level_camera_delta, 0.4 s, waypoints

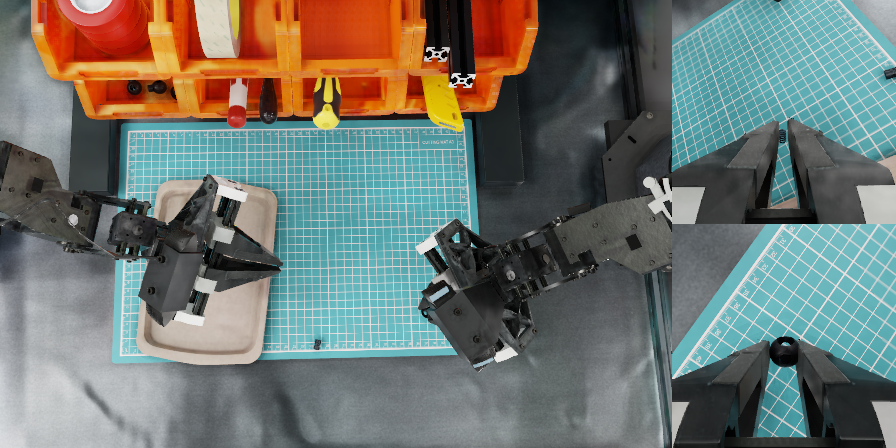R 134 757 41, -49 84 -23, -58 -11 81, 13. L -49 713 87, 88 45 -15, -33 36 -87, 2. Camera 800, 3 98 18, 100 -3 0

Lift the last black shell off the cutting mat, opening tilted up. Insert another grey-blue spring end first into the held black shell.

R467486521482526529487 L528485526472484475498
